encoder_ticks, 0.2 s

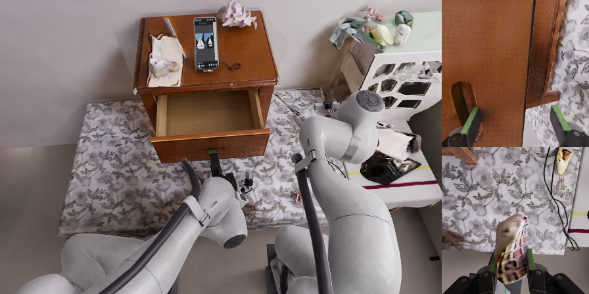R joints -20 -44 6 -152 9 117 -24, 356 -380 342, 17 2 -99, 13 -99 0, 37. L joints -6 -38 -61 -157 58 139 -32, 332 4 298, 91 20 -36, -35 -8 -93, 91. Camera -104 -31 1187, 48 1 -87, -1 -100 -1
1823,1553,2112,318,2148,3383,1773,37,1974,1617,1359,264,2709,3624,1688,91

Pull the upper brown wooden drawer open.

1823,1553,2112,318,2148,3383,1773,0,1908,1621,1366,225,2647,3611,1695,91
